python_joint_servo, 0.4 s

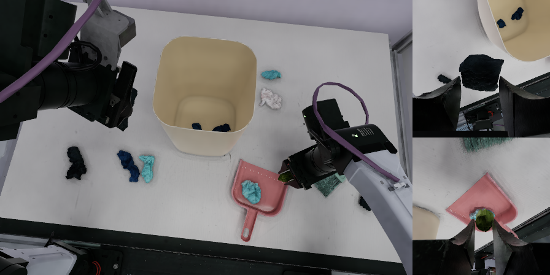R joints 17 97 74 -69 0 77, 264 -187 90, -2 0 -100, -87 -50 2, 23. L joints -17 96 121 -82 7 4, 327 189 309, 49 -26 -83, -40 -91 5, 57. Camera 153 16 746, 28 2 -96, 11 -99 2
right.servo_j([0.305, 1.694, 1.296, -1.196, -0.004, 1.350])
right.gripper.move(0.023)
left.servo_j([-0.292, 1.676, 2.110, -1.429, 0.116, 0.075])
left.gripper.move(0.057)

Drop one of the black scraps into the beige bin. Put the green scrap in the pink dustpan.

right.servo_j([0.427, 1.635, 1.158, -1.114, -0.004, 1.306])
right.gripper.move(0.018)
left.servo_j([-0.432, 1.660, 2.175, -1.274, 0.036, -0.087])
left.gripper.move(0.051)
